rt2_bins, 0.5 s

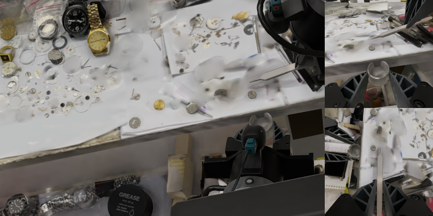R 420 -38 39, 1 34 -94, 100 -1 0, 8. L 356 30 -20, 81 -14 -57, -18 -98 -1, 32. Camera 3 1 854, 43 17 -89, -13 -96 -25

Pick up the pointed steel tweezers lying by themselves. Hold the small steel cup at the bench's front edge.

0 128 128 128 128 128 128 255 130 128 127 128 128 128 194
